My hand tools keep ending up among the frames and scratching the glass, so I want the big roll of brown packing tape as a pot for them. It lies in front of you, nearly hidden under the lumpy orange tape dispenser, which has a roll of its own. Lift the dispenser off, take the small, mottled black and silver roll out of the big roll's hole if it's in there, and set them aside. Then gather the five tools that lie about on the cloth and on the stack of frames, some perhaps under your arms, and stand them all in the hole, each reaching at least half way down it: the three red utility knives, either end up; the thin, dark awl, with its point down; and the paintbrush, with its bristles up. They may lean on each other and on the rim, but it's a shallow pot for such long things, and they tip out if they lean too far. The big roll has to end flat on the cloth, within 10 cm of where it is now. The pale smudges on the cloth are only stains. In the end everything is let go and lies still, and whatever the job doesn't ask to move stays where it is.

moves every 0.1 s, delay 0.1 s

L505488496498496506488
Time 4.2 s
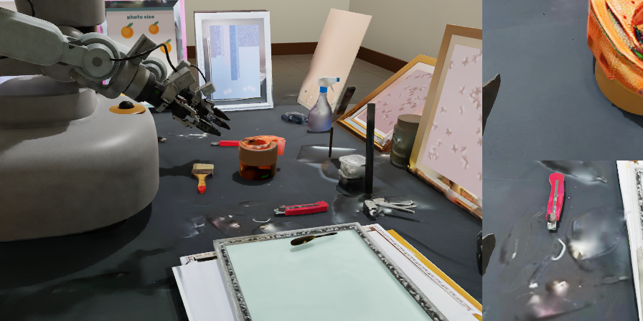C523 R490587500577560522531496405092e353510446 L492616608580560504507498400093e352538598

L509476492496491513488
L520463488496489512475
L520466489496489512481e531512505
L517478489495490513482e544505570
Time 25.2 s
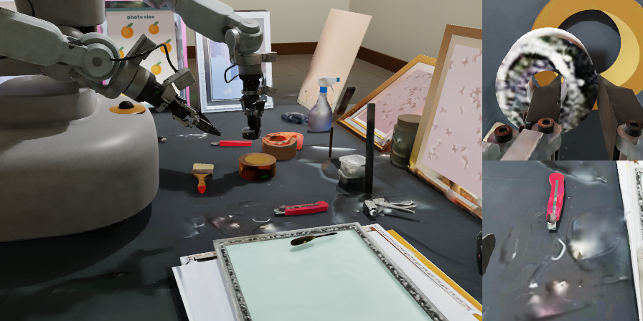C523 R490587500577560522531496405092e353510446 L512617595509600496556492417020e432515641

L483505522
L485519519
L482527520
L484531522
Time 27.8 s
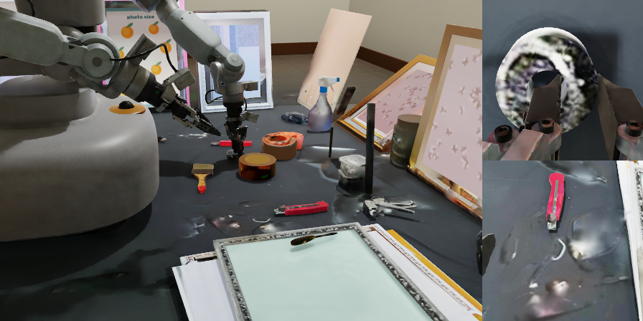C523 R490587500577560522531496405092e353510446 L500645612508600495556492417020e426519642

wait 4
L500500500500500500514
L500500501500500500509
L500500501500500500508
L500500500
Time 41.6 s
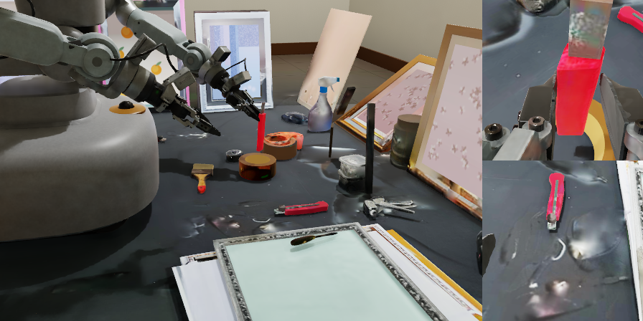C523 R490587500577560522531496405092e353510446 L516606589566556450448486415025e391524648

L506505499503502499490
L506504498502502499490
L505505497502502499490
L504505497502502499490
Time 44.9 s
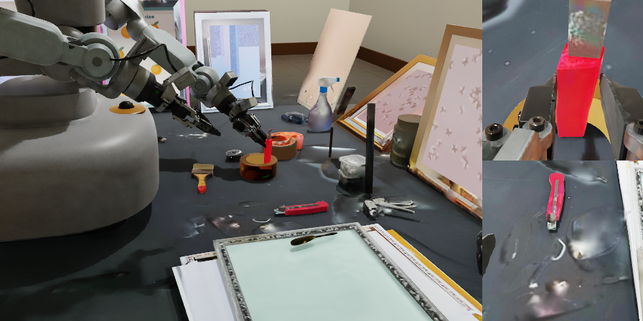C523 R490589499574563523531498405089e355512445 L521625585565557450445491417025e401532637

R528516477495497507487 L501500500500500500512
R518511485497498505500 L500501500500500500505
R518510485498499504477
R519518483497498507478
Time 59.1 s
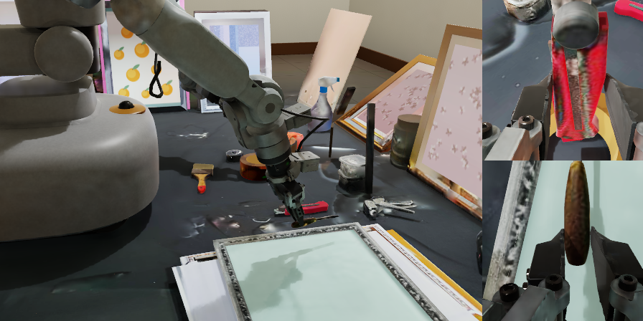C523 R534628466531594513546497411015e450499418 L514613588570548448440500420030e429502655

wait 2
L500510500
L501521499
L502524498
L504520500e494521488
L505514501e491518492
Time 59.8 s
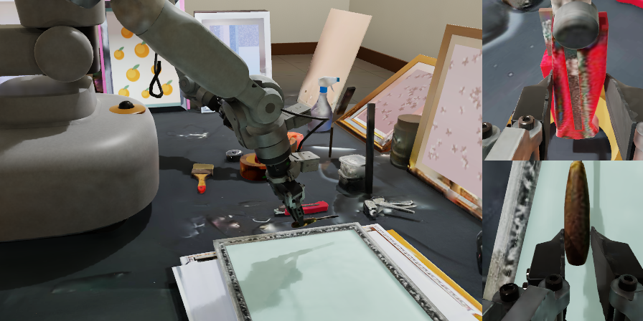C523 R534628466531594513546497411015e450499418 L515621587570549447439500420030e429508650

L504512501
L504509499
L503508498
L503507499
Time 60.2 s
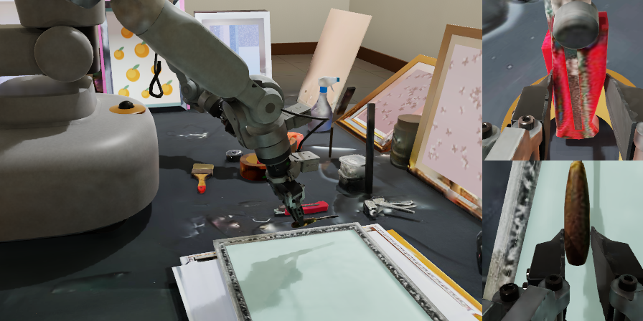C523 R534628466531594513546497411015e450499418 L516626587570549448440500420030e427513648

L502504499e492509496
L502504500e491510497
L502505501
L502507500
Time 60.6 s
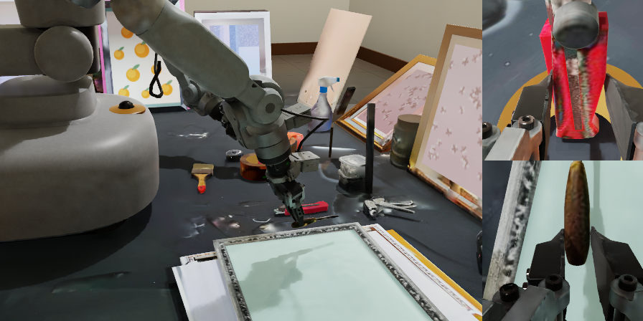C523 R534628466531594513546497411015e450499418 L516628587570549448440500420030e425516646

L501503498
hold
hold
hold
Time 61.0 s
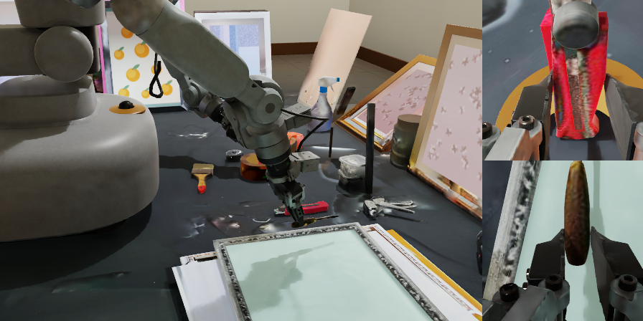C523 R534628466531594513546497411015e450499418 L516629586570549448440500420030e425517645

L500500499499500500514
L500500499499500500514
L501500500500500500513
L501500500500500500505
hold
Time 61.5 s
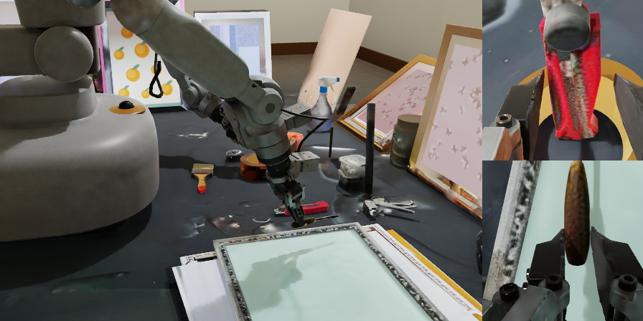C523 R534628466531594513546497411015e450499418 L516629586570548447440500420042e425517645

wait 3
L489493508
L479486515
L476486517
L473491507501508501509
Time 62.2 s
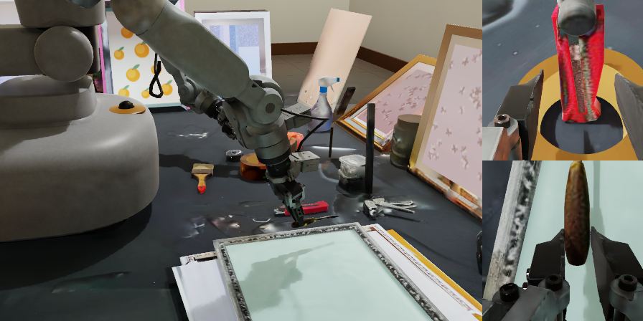C523 R534628466531594513546497411015e450499418 L510625592570549448441500420043e422513651

L468495502502515502509e484490515
L469500505503517502525e486494511
L471504504503516502521
L472506501503517502532
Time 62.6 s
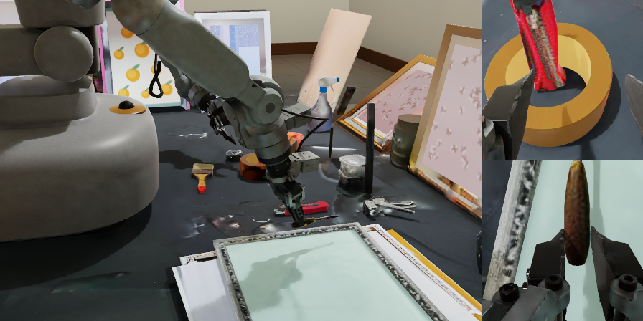C523 R534628466531594513546497411015e450499418 L499624592557552436425500434060e418509655

L473507504504518503522
L473508505505518503519
L474507504504518502510e499501499
L472507501503518502505e498504498
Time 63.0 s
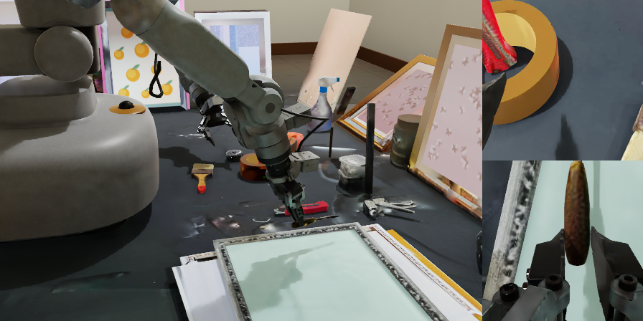C523 R534628466531594513546497411015e450499418 L486627593533558426409500459090e420508656

L474506503503517502500
L473506502504518502500
L474506502504518502500
L475511498503516502500
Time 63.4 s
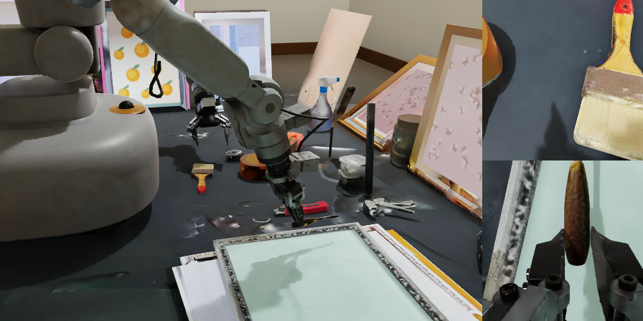C523 R534628466531594513546497411015e450499418 L476629593511562423401498484091e422509654

L480514496503513502500e503512489
L485512497502510501500e499512491
L495511496501503500500
L499512495
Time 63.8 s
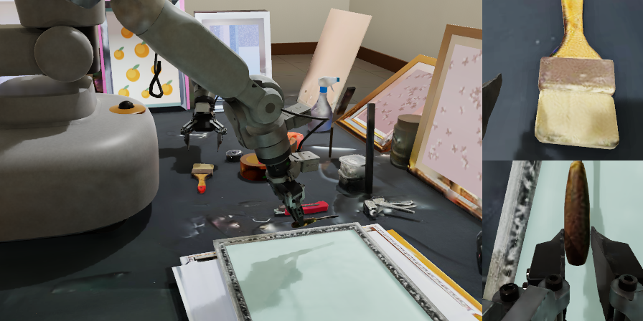C523 R534628466531594513546497411015e450499418 L470633592500564423400497497091e423512651

L498511494
L499509496
L499508498
L499507497e495511493
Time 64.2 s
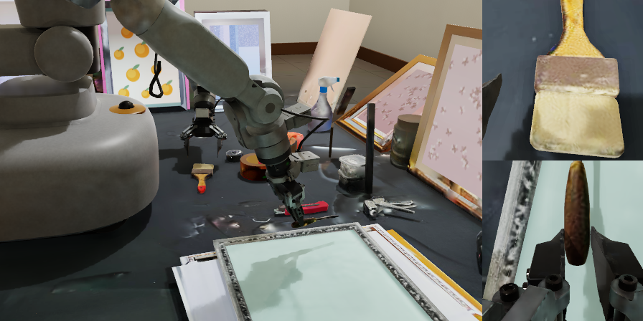C523 R534628466531594513546497411015e450499418 L470637589500565424400497498091e424515647

L499507497e494511493
L500507496
L499505497
L498502499
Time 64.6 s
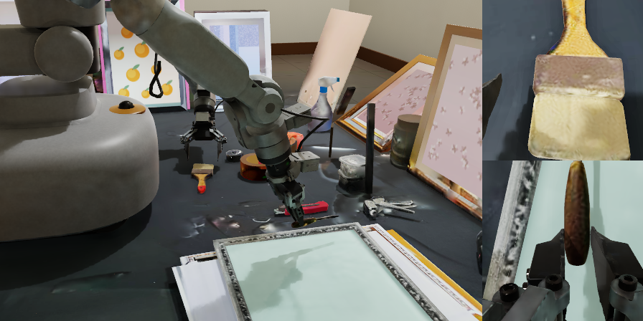C523 R534628466531594513546497411015e450499418 L470639588500565424400497497091e423517645

L499501501
hold
hold
hold
